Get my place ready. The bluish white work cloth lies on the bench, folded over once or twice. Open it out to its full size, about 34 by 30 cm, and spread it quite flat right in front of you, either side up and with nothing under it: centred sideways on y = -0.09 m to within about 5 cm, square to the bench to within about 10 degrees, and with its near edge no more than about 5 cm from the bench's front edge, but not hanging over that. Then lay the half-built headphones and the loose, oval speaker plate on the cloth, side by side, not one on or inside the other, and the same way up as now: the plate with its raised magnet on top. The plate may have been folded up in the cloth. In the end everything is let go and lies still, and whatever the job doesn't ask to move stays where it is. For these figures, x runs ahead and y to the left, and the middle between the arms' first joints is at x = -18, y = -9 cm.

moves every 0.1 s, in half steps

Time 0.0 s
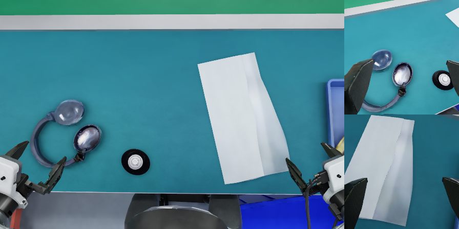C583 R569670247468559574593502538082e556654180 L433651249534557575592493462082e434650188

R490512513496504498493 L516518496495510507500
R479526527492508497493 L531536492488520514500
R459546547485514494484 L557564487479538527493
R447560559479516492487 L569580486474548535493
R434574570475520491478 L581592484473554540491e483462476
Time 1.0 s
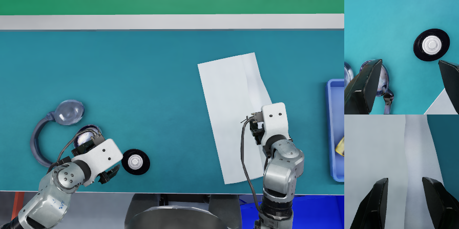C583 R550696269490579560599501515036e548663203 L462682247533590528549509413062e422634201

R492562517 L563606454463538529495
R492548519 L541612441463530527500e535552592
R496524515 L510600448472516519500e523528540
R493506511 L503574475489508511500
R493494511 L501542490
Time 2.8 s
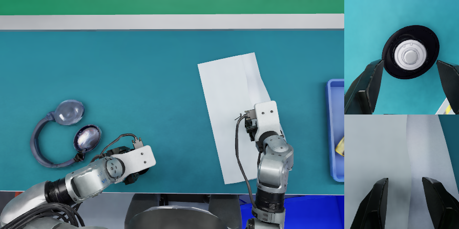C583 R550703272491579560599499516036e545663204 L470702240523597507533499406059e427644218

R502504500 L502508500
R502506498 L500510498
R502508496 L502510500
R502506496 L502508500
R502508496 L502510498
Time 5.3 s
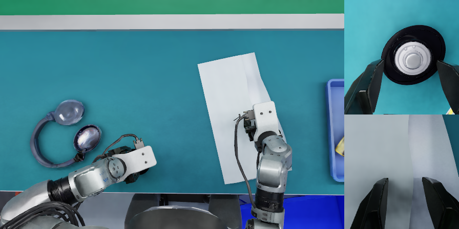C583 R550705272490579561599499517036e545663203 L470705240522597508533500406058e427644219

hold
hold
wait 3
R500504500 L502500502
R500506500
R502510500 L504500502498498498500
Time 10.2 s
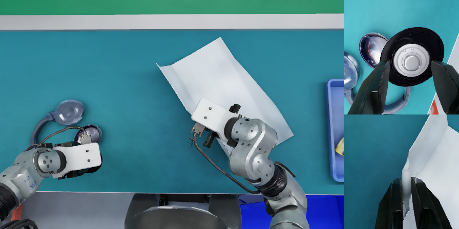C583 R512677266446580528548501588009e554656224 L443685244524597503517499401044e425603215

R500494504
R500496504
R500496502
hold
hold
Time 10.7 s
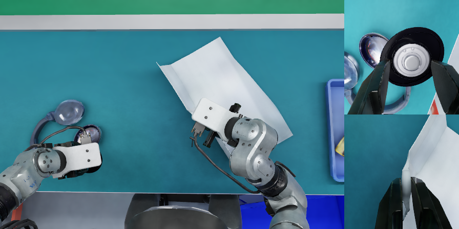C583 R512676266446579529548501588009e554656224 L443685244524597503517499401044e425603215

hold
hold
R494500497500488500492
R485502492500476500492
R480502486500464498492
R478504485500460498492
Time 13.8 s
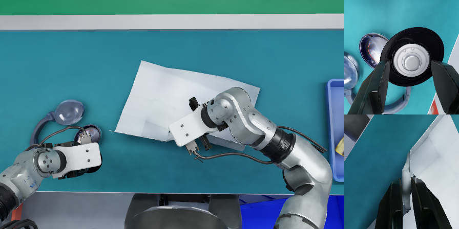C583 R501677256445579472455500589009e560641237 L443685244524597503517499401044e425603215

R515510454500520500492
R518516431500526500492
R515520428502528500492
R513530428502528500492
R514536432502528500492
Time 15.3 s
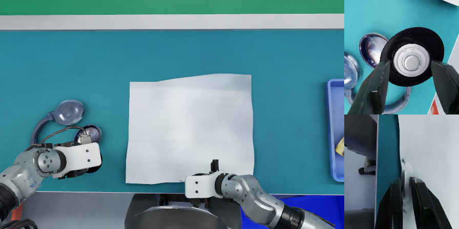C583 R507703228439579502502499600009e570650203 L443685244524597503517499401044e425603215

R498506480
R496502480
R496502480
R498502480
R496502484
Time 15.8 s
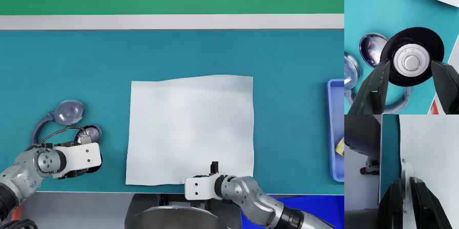C583 R507704226439579501501500600009e570650203 L443685244524597503517499401044e425603215

R497500490
R499500494
hold
hold
hold
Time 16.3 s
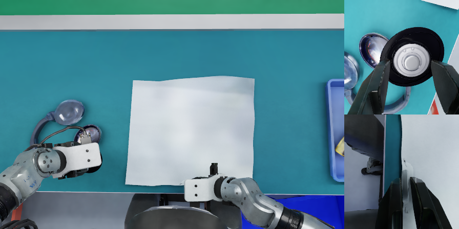C583 R507704225439579500501500600009e570650202 L443685244524597503517499401044e425603215

hold
R500500500500500500516
R500500500500500500516
R500500500500500500512
hold
hold
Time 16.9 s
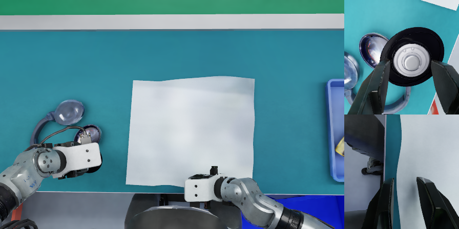C583 R507704225439579500501501600023e570650202 L443685244524597503517499401044e425603215

hold
hold
R507474505 L527502505500506500490
R515448510 L552504510500510500490
R547424523502512502506 L591504519500518500490
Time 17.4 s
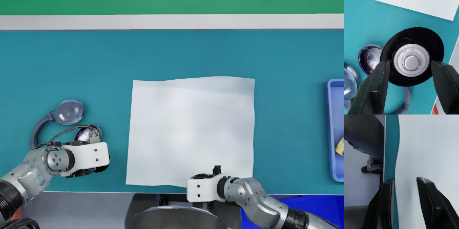C583 R509699226440580501501500600025e572647201 L450686244527596501514497401044e424609217

R572416532503524506506 L610502525502524504490
R602422540505538507500 L621500532505526507490
R611428553510544513500 L608502529504524516490
R623432566514550512500 L604516512496520517490
R632434575515552510500 L611522505495522513490
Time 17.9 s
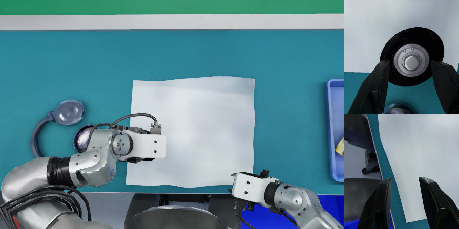C583 R534686229440578516531504595029e580626188 L482686251528596498491500400044e433639234

R638434578519552510500e487458443 L616526506495520511490
R644434575517552508500e484486452 L615524514499518510490
R647438569515552504500 L619524518501516508490
R648440557510552503500 L621524522503516506490
R628448545508546503500 L628522523502516504490
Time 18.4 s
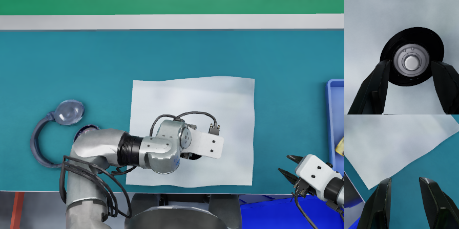C583 R562675241447573543564501577029e578621180 L511691252524597491475497403044e461644248

R611456537508540503500 L630522527502516504490
R578468527506528503500 L612532523502514502490
R557474521506520501500 L591542521504512502490
R534482514504512500500 L555554520504506500490
R521486510504506498500 L532556518
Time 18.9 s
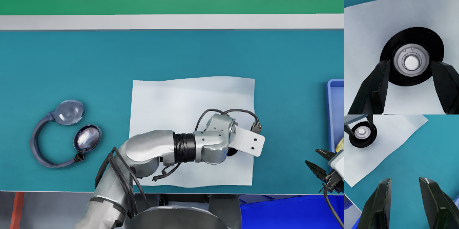C583 R573671244452572551574502567029e578621181 L532700254522597488466496406044e483644246

R515488508504504498500 L514546512
R515488508504504498500 L509530507
R515488508504504498500 L507512505
R515490508504504498500 L508502503
R511492507 L510500501
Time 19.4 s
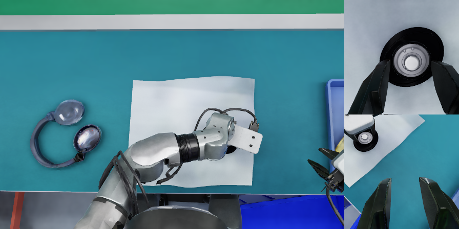C583 R575670245454572552575500566029e578621181 L532705255521597488466496406044e484645244

R506496503 L510500501
R502496502 L510500501
L510498501
L510498501506502497490
L510498501506502497490
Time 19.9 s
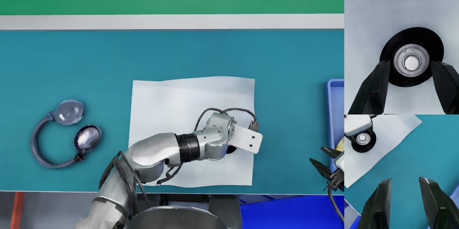C583 R575670246454571553576500566029e579621181 L532705255521597488466496406044e485645244

L508500501
L506500503
L506500503
L506500503504502498514
L506498503504502498508
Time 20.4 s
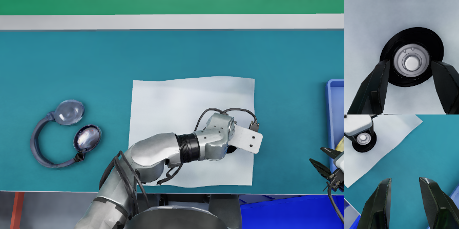C583 R575670245454571553575500566029e578621181 L532705255521597488466496406048e484645244

L506496501504502500513
L507494505506502497507
L499464506506502497505
L495436509508502497500
L457416493502498498500
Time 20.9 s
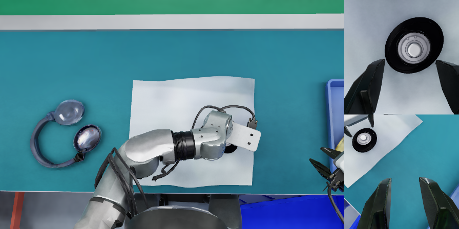C583 R575670245454571553575500566029e578621181 L529699257521597491467498405057e479644246

L423414483500494496500
L386436475500492496500
L370456471502490496500
L362470472503488494493
L366468474505490491493
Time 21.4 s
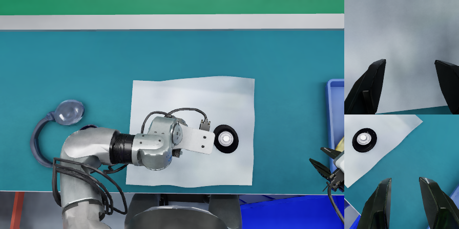C583 R575670245454571553575500566029e578621181 L498691254520598493480497402053e452641246

L370470473505490491493
L368474478507490491500
L374478475505500489500
L376480477505508489500
L383480480506516485500e444374386
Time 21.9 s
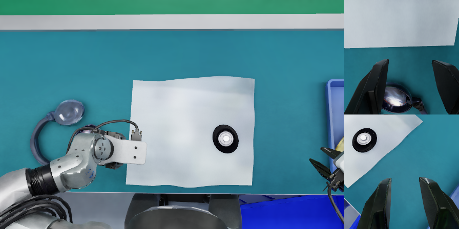C583 R575670245454571553575500566029e578621181 L465689247519598495489497401049e424628225

L383486482506516485500e482370420
L376486491510516485500
L375492485508514483500
L363502466501510488495
L355500467501510492495
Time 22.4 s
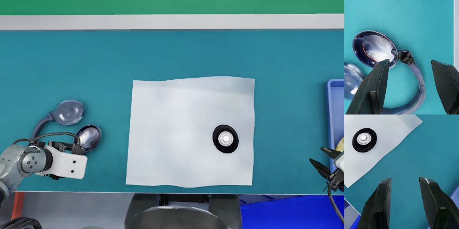C583 R575670245454571553575500566029e578621181 L433688241527596495480501402046e422610214

L380520474502506496500
L407540479
L446550484
L458550489499502506500
L475530493499502506500e499540492
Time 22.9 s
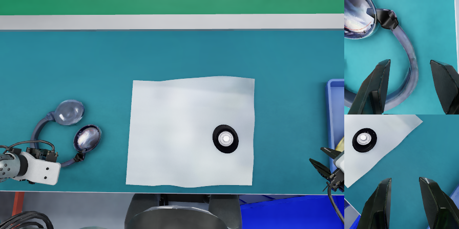C583 R575670245454571553575500566029e578621181 L419698238530595495478502403044e420622215

L481510496e499520490
L486494504
L494492517
L494496503
L494498501
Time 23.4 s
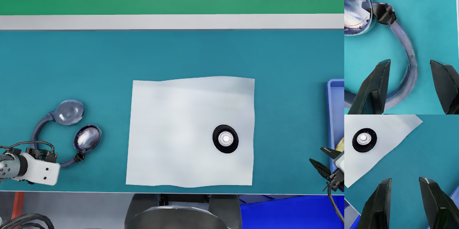C583 R575670245454571553575500566029e578621181 L418698238529596495477502403044e420624214

L496498500
L496498498
L496500498
hold
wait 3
L500516498498494500500
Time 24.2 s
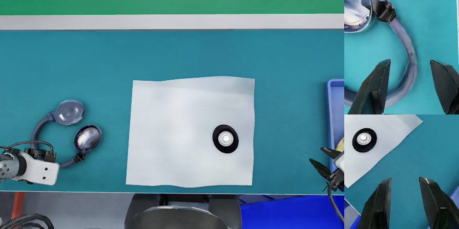C583 R575670245454571553575500566029e578621181 L417698238528596495478502402044e420625214

L498532496496490502500
L495540495497486504500
L493540495497486506500
L496526497498492504460
L498514498498496502460
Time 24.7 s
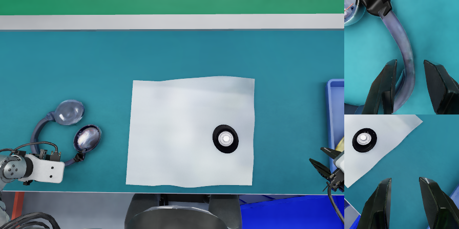C583 R575670245454571553575500566029e578621181 L417705237526596495485499401020e421630214

L498502500500500502470
L500502500500500500489
L502502500500500500492
L500502498500500500492
L500502500500500500492
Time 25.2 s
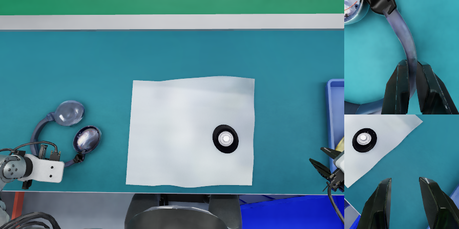C583 R575670245454571553575500566029e578621181 L417705237526596496486499401008e421630214

hold
hold
hold
hold
L508482501
L514462500
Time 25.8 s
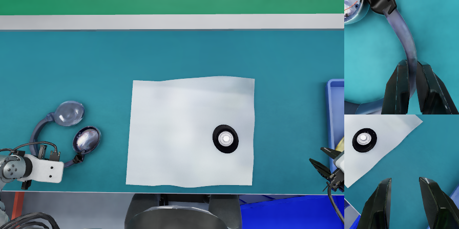C583 R575670245454571553575500566029e578621181 L416704237524597494485498401008e421627214

L527438503
L532426512
L534438512503498494492
L529454511503498494492
L519476508
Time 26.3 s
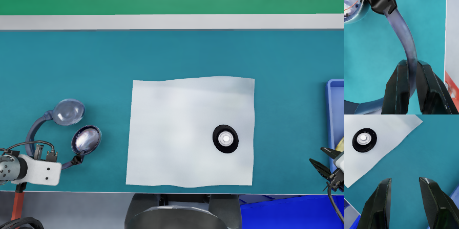C583 R575670245454571553575500566029e578621181 L420692237525597494485498401008e421614214

L513488505
L507496505
L505496505
L501496506
L501496506
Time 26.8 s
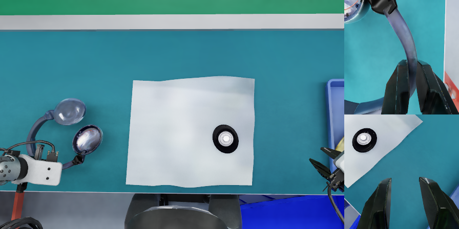C583 R575670245454571553575500566029e578621181 L421691237526596494486498401008e421612214

L502496504
L502496504
hold
hold
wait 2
L524500501500496500492
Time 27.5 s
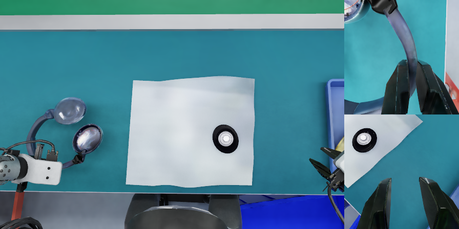C583 R575670245454571553575500566029e578621181 L421691238526596495486499401008e421612214

L549502502500492500492
L589504503500484500492
L617506504498480500492
L636506506498476500492
L642506507500476500492
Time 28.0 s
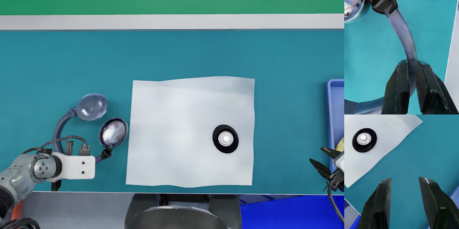C583 R575670245454571553575500566029e578621181 L443691239526596499499499400008e423611215

L640504507500476502492
L636500506498476502492
L627498505499476506492
L615500500497476510492
L608506493494476515492
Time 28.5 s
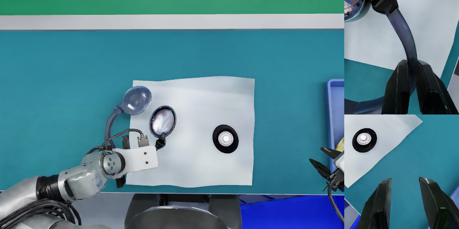C583 R575670245454571553575500566029e578621181 L475691243532595504516499401008e426639222

L602508494494476517492
L583524484490484513492
L596536480488488503492
L563552484492492503493
L526558497
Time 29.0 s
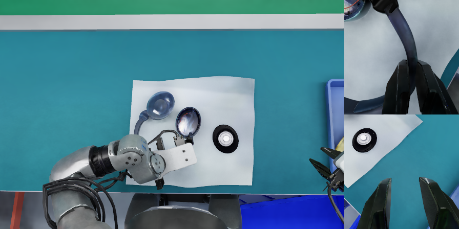C583 R575670245454571553575500566029e578621181 L494699241525597503529496404008e446652236

L511544507e504498503
L511528511506502499493e500486516
L513512505504504498493
L512506497
L510500497
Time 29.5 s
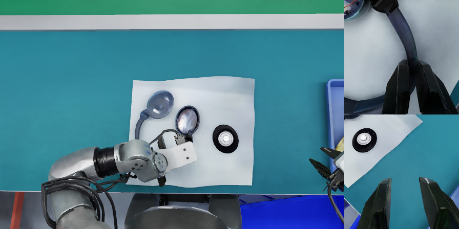C583 R575670245454571553575500566029e578621181 L494705243523597506531499405008e446651237

L510498499
L510496499
L510496497
L508498497
L506498499
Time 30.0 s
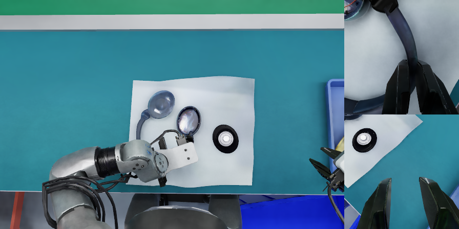C583 R575670245454571553575500566029e578621181 L495705242523597506529499404008e446651237

L504498500
L504498500
hold
hold
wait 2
L500498502502500500529
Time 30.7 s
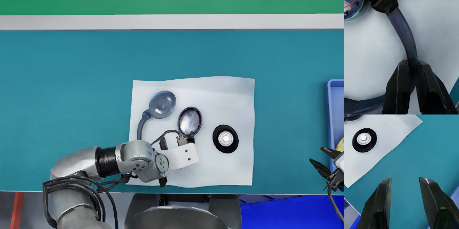C583 R575670245454571553575500566029e578621181 L495704242524597505529498404008e446652237

L500500502500500500529
L500500500500500500521
hold
hold
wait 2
L498470500
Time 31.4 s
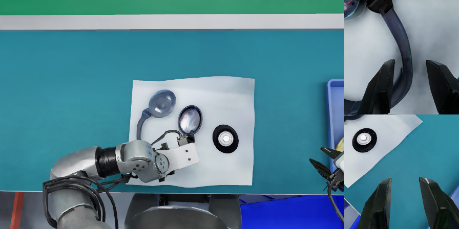C583 R575670245454571553575500566029e578621181 L495704242524597506529499404035e445650236

L498440500
L460414501501490492500
L420408504504482483500e393422467
L382422510511472476500e355396401
L385432512516472466500
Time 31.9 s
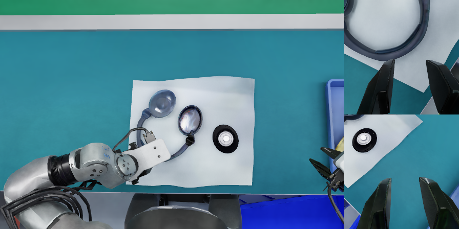C583 R575670245454571553575500566029e578621181 L476690242528596510545496411035e430635229

L376440527524470467500
L384426556538476463500
L417426560537486459500
L404434552533478460500
L406458521517478476500
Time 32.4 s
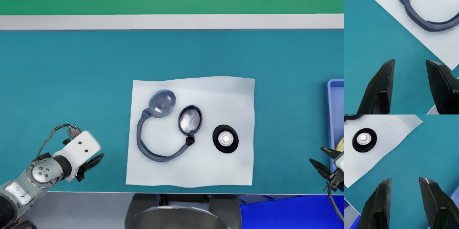C583 R575670245454571553575500566029e578621181 L451677250543584534562501422035e428597215

L437488496502482486500
L460502487496490498500
L477500495500494502500
L485500496
L488502497
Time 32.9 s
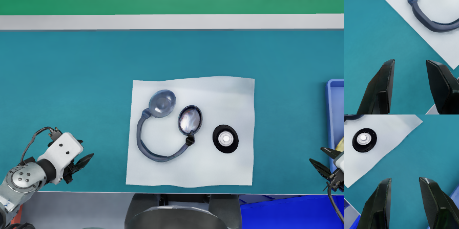C583 R575670245454571553575500566029e578621181 L447676250545581538566498425035e427598213

L487502495
L487504495
L489502495
L494500499
L498500498
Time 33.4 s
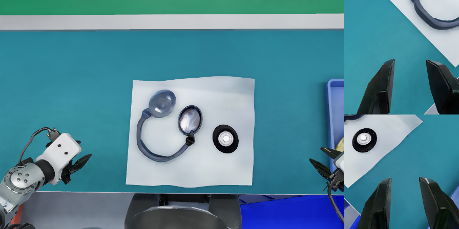C583 R575670245454571553575500566029e578621181 L445677249544582537566498425035e427597212

hold
hold
hold
hold
hold
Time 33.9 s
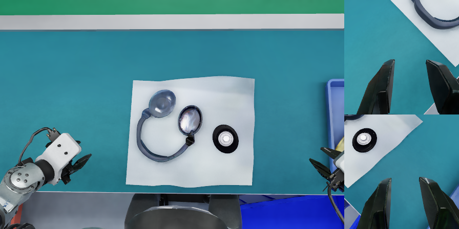C583 R575670245454571553575500566029e578621181 L445677249544582537567498425035e427597212

hold
hold
hold
hold
hold
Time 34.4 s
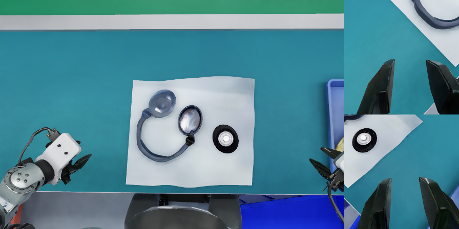C583 R575670245454571553575500566029e578621181 L445677249544582537567498425035e427597212

done
